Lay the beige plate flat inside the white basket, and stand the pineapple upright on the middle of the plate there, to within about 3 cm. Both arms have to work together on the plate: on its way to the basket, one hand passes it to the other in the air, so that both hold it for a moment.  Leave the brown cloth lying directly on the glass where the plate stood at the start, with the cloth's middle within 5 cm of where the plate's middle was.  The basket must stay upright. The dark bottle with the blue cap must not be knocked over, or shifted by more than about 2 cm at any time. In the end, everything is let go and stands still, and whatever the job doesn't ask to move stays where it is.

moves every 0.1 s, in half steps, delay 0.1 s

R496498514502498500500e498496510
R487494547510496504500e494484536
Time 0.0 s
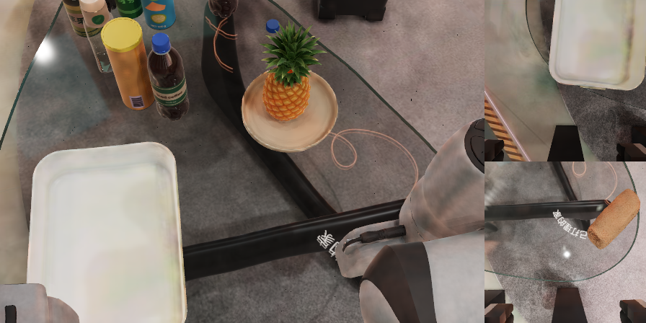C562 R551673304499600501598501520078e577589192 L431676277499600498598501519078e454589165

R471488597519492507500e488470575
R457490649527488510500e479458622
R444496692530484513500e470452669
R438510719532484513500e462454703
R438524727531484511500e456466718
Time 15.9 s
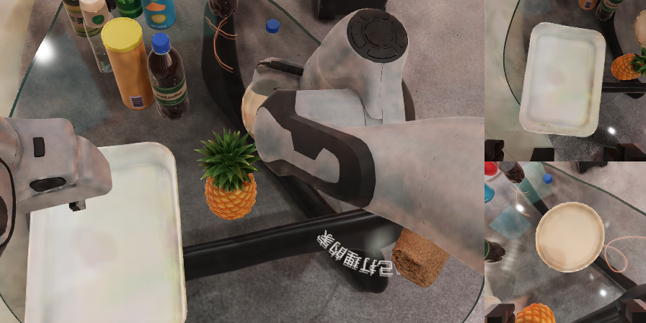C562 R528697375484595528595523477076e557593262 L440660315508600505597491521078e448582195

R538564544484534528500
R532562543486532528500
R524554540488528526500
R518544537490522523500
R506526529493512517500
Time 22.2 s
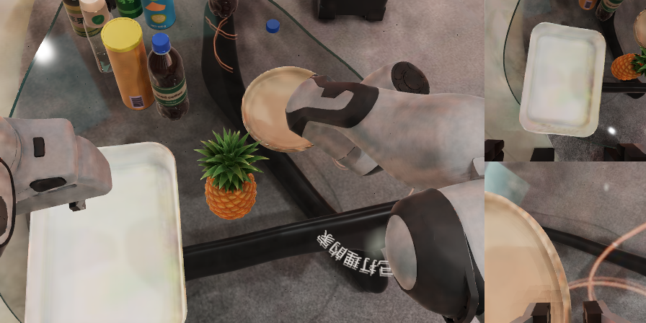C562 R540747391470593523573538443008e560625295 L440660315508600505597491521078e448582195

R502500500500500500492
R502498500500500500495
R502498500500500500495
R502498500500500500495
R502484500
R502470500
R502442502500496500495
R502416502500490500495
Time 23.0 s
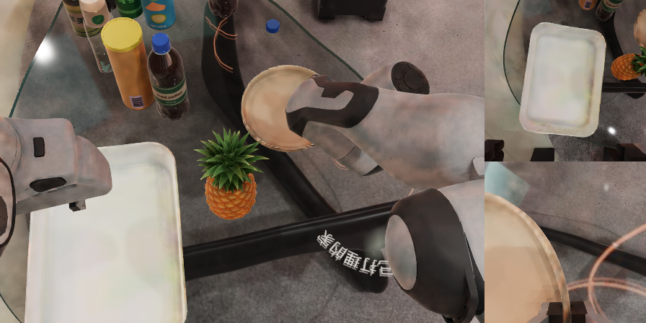C562 R541747392470593524573538443005e560624294 L440660315508600505597491521078e448582195

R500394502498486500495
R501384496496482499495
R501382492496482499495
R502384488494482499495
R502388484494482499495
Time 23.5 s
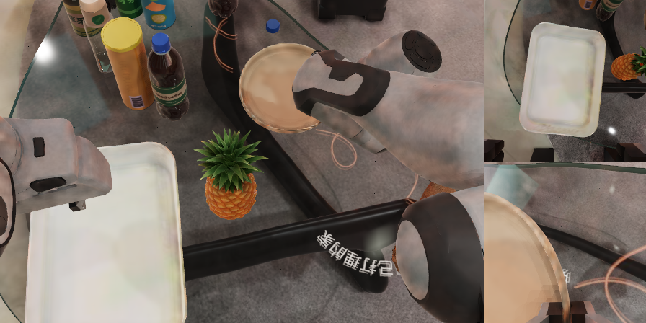C562 R540729396468592523578539451003e561617289 L440660315508600505597491521078e448582195

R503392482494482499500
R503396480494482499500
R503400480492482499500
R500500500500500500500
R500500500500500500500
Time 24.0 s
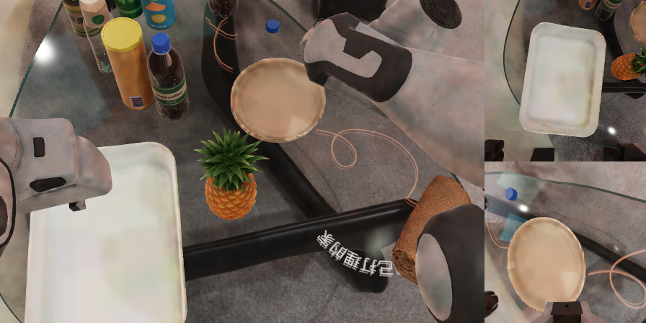C562 R540712397466592521582540458000e562610284 L440660315508600505597491521078e448582195

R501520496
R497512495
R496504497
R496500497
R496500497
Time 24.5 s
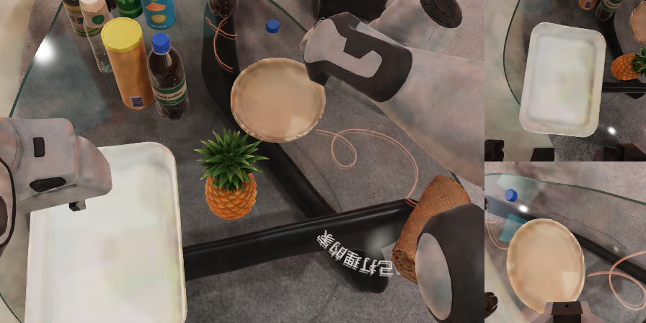C562 R540714397467592521582539458000e562611285 L440660315508600505597491521078e448582195

R497528504498496502524
R498554510498490502524
R500580516496486501519
R501596522496482501500
R502600527496480501500
R503598531498480502500
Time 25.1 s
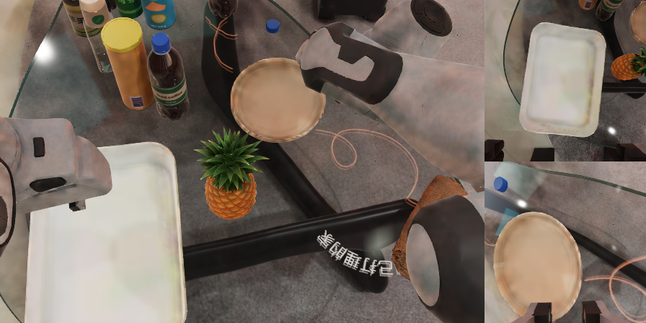C562 R540726398466593517584537462021e562617290 L440660315508600505597491521078e448582195

R503590531498480502500
R502578529497480504500
R500564524495482503500
R499550520495486503500
R498540516498490502500
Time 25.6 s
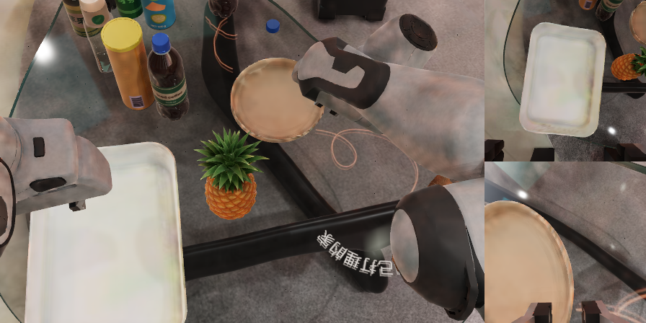C562 R540741402465593513587537468021e562629297 L440660315508600505597491521078e448582195

R496532512498492502500
R497520508498492502500
R497516506498494502500
R497514506498494502500
R497516506498494502500
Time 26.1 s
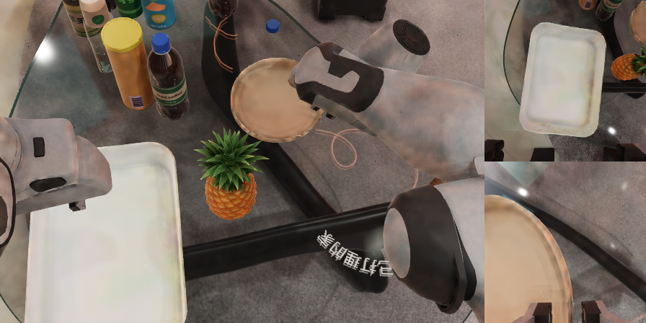C562 R538745403465593513587538469021e562634299 L440660315508600505597491521078e448582195

R497520504498494502500
R495520503498494500500
R497516504498494500500
R499510504
R502504502
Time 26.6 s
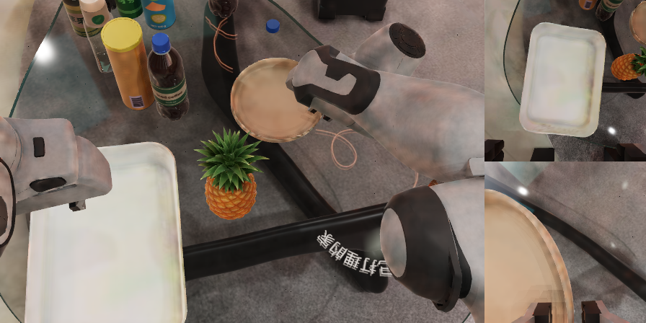C562 R538748403464593512587538469021e562636300 L440660315508600505597491521078e448582195

hold
hold
hold
hold
hold
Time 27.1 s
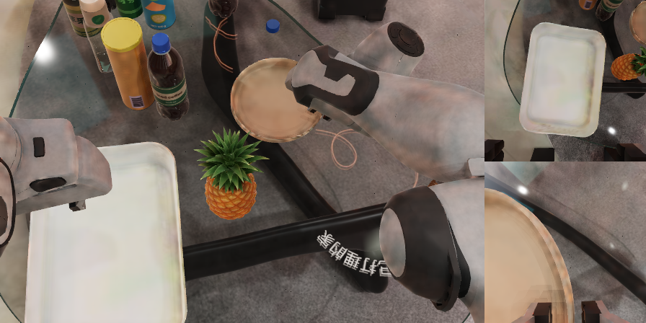C562 R538748404465593511588537470021e562636300 L440660315508600505597491521078e448582195

hold
hold
hold
hold
hold
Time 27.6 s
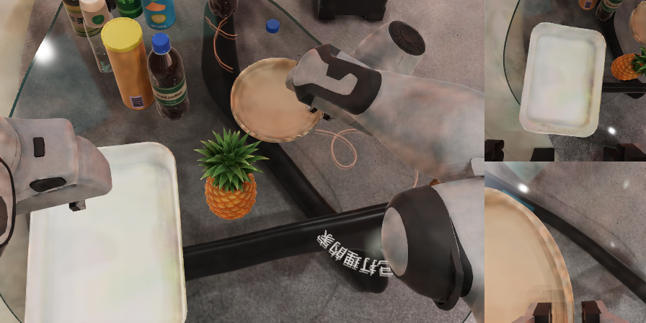C562 R538748404464593511588538471021e562636300 L440660315508600505597491521078e448582195

hold
R502502500500500500478
R502502500500500500478
R500500500500500500491
R498500500500500500495
R498500500500500500495
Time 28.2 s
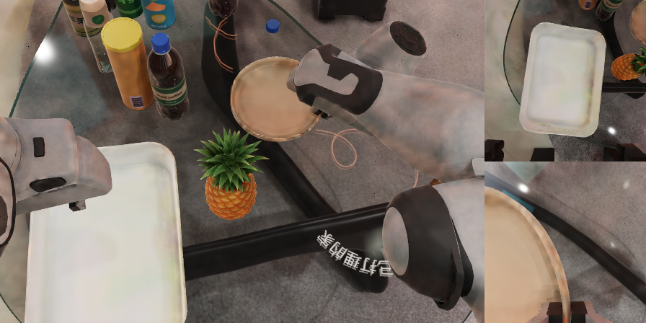C562 R538748404464593511588538471005e563636300 L440660315508600505597491521078e448582195

R498500500500500500495
R498486500
R498470500
R496442497500498500495
R494412497500494500495
R493386495500492500495
R493370493500492500495
R494366487500492500495
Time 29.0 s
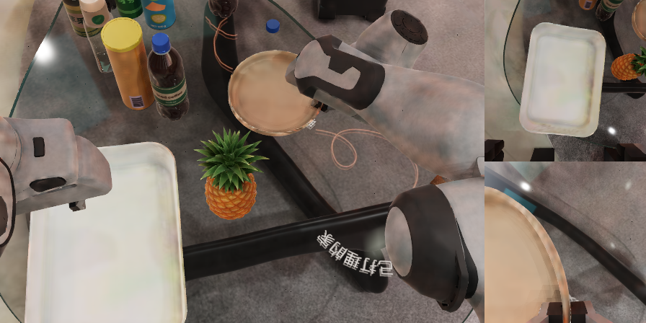C562 R537741405464593510589538474005e563633299 L440660315508600505597491521078e448582195

R497370481498492500495
R500374474498492500495
R500378472496492497495
R501380470496492497495
R499380469498492498495
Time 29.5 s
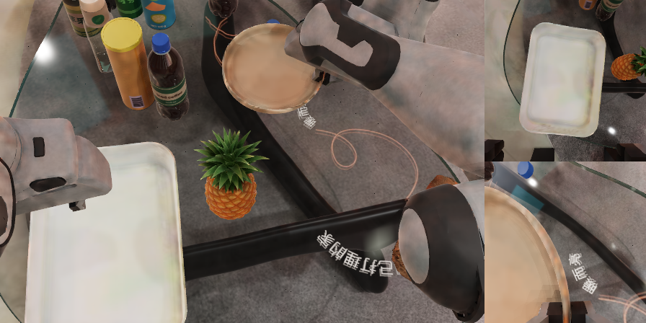C562 R535719406462592508590539482005e563623294 L440660315508600505597491521078e448582195

R499380469498494498495
R497380469498494498495
R499380469498494500495
R496380471496494499495
R496380473498494500495 L509490522501500496500
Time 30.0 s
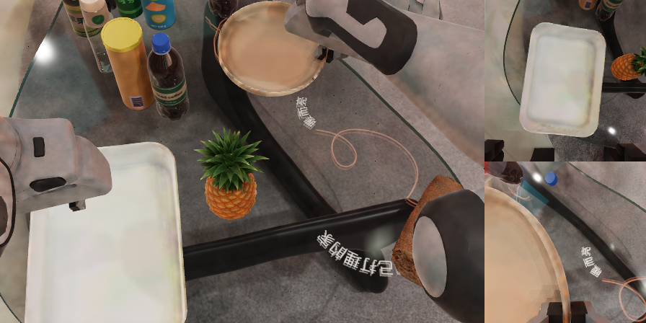C562 R534701404462592505592538488005e564616289 L440660315508600505597491521078e448582196

R496380475498494498495 L519482545502500490500
R488382472498492498495 L528474565500500486500
R481386467498492500495 L539470577499500480500
R467398452498490500495 L546470580497502477500
R453410440498486500495 L548470580497502477500
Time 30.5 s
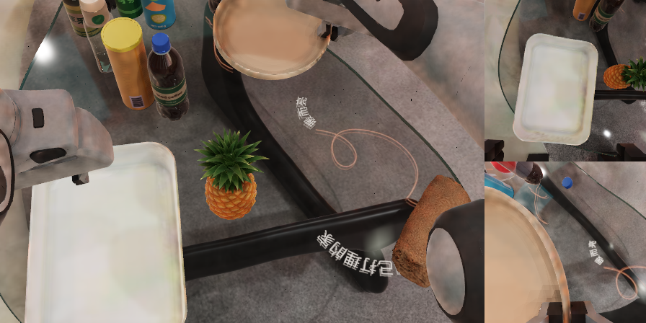C562 R533684401462592502592538494005e564609284 L443655324513599508597486521078e448582202

R439432426500484498495 L548470580497502477500
R432450415500484498495 L546468580497502477500
R432468402500482498495 L546466580497504477500
R433478396500482498495 L546466580495504477500
R437482395500484498495 L548464580495504477500
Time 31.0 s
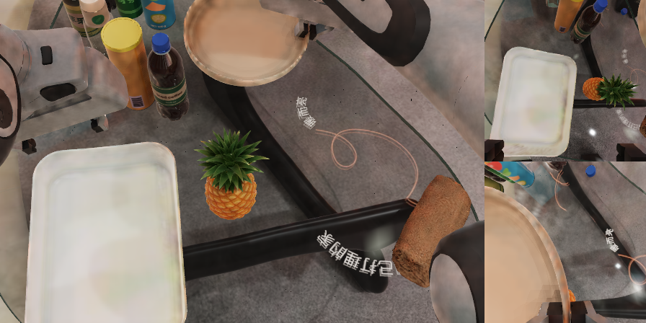C562 R521677391462592497592538504005e562604278 L449650338523597509595476521078e446584215

R439482395502484498495 L548464580497504477500
R445482400504486499495 L547466578497504477500
R453482410506488499495 L542470569497504479500
R462484421506490499495 L537474558497504481500
R479484440506494501495 L530480539496502485500
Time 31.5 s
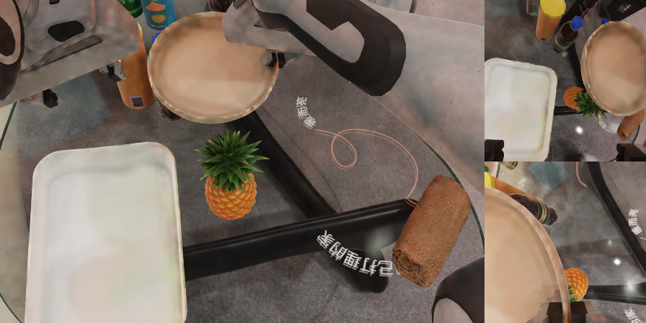C562 R509676378463592491592538513005e560598271 L454645351532594509592467520078e446587225

R484486447506496501495 L525486524498502490500
R487486453506498501495 L523488510497502491500
R485486455506498501495 L520490503497502491500
R482486457 L520490499497502493500
R484486459506498501495 L519490497497502493500
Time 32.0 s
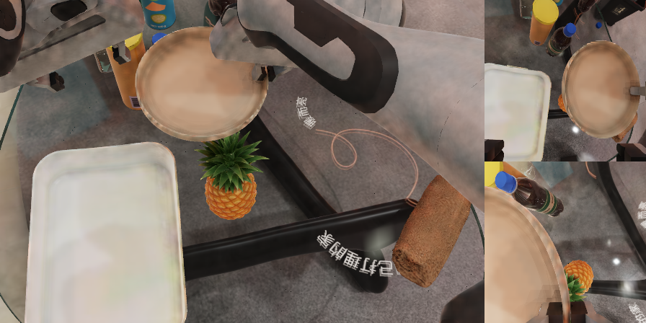C562 R507676374463593490591538516005e559596268 L455644354534594509592465520078e445589230

R486484459 L516492499497502493500
R486484461504498501495 L510496500
R486484461 L504500501
R491486466
R494486471
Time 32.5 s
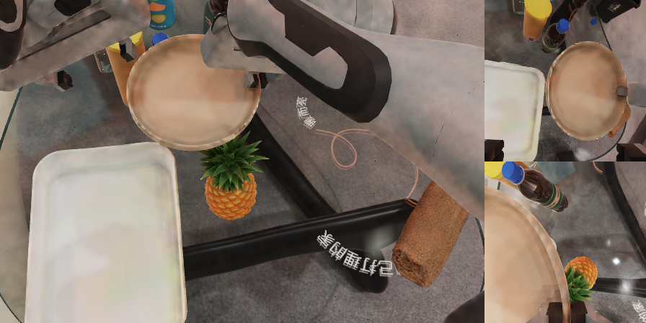C562 R504676371464593489591538518005e559595267 L457643354537593507591462519078e445589230

R498486473
R500484476
R499484478
R499484478506502501495
R499486478
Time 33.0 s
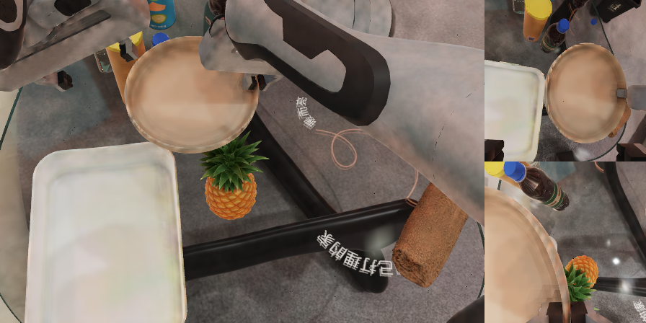C562 R504675370464593490591537519005e559595265 L457643354537593507591462520078e445589230

R499492480
R500498486
R501504494
R502506502
R501506506
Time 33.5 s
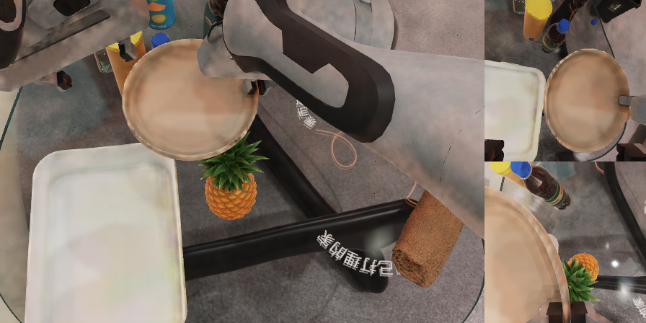C562 R504674366464593492591537519005e559592262 L457643354537593507591462520078e445589230

R499502508
R495502507
R495500505
R495502505
R497502506
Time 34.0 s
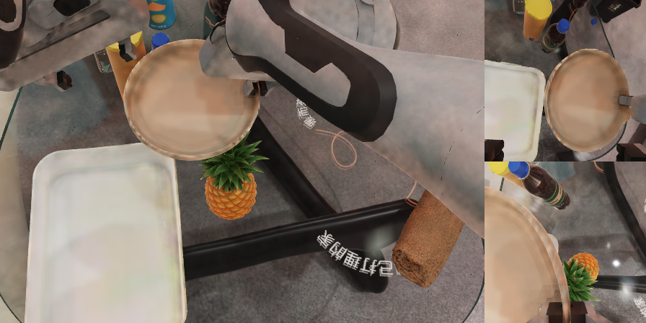C562 R504674366463593492591537518005e559592262 L457643354537593507591462519078e445589230

R497502508
R497502508
R497500508 L502524502500500500460
R497500506 L501548506500500502460
R499500506 L502572510500500502470
R500500502 L501590516502498500491
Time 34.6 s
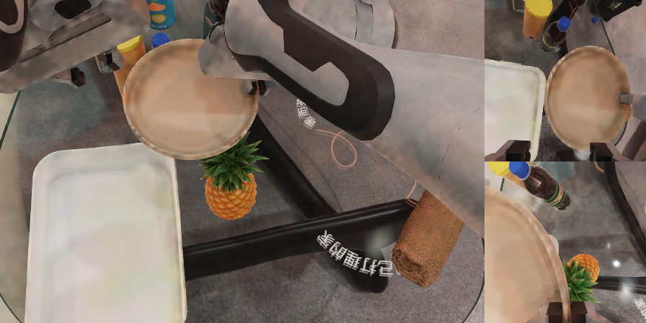C562 R504674367463593492591538518005e559593262 L457645354537593506591463519032e445589231

R500498500 L503596521504498501509
L503596523
L501568516
L504560515
L506554513
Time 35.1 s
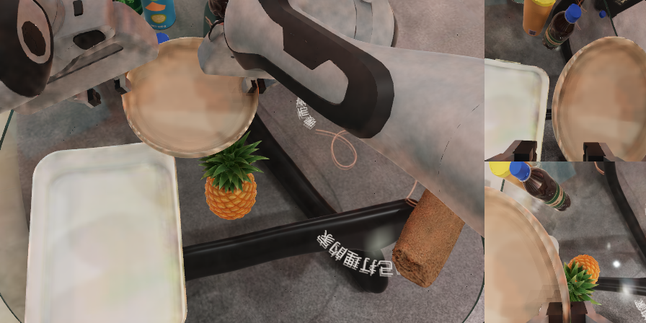C562 R503674368463593492591538518005e559593262 L457660356537593505591463520032e445591235

L506548513
L508548511
L510544512
L511538510
L509528509
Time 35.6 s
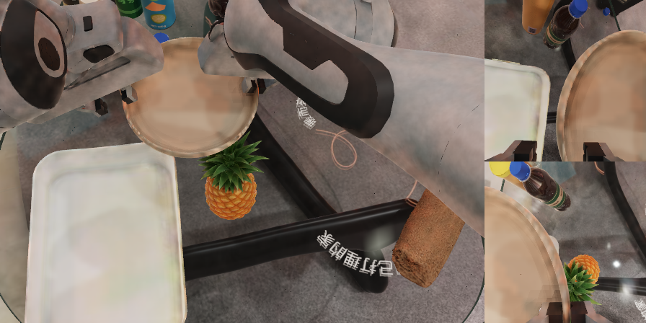C562 R503674368463593492591538518005e559593262 L458667357537593506591463520032e445592237

L509526507
L509524507
L511526508
L511528508
L511528508
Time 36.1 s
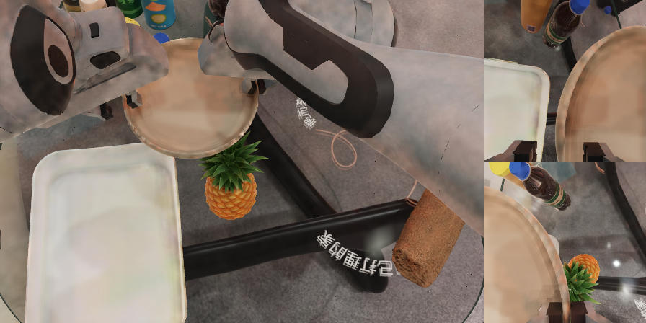C562 R503674367463593492591538518005e559593262 L459670358537593506591463520032e446593238

L509522507
L507518507
L505512507
L503510507
L503510507
